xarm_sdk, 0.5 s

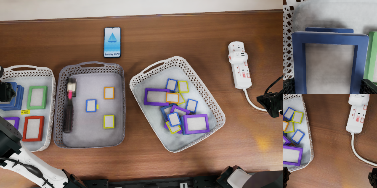R 241 -373 262, 53 23 -82, 25 -96 -11, 88. L 355 543 75, 26 3 -97, 0 -100 -3, 65. Camera 16 28 905, 36 -1 -93, -4 -100 -1
right.set_servo_cartesian([241.1, -372.6, 261.5, -172.3, -34.2, 9.9])
right.set_gripper_position(850)
left.set_servo_cartesian([355.4, 542.8, 75.2, -178.0, -15.0, -0.3])
left.set_gripper_position(634)

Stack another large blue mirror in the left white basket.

right.set_servo_cartesian([241.2, -372.6, 261.5, -172.3, -34.2, 10.0])
left.set_servo_cartesian([359.5, 542.6, 45.0, -179.8, -13.0, 0.1])
left.set_gripper_position(577)
